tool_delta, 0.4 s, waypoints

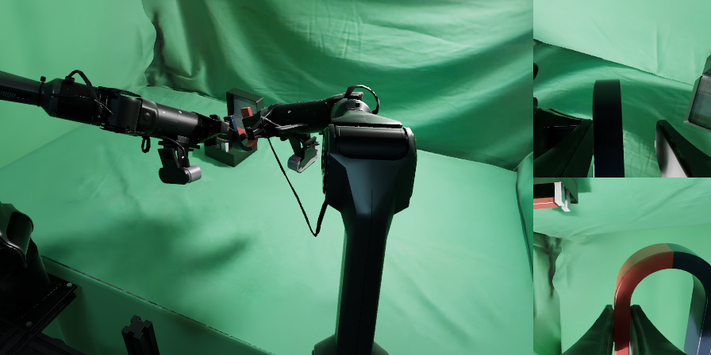R -26 444 779, -73 39 56, -62 -6 -78, 9. L -84 448 731, 65 53 54, -76 37 54, 39. Camera 655, 0 60 80, 100 -1 0

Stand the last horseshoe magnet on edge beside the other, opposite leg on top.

R501500500500500500491 L495492513504500499501
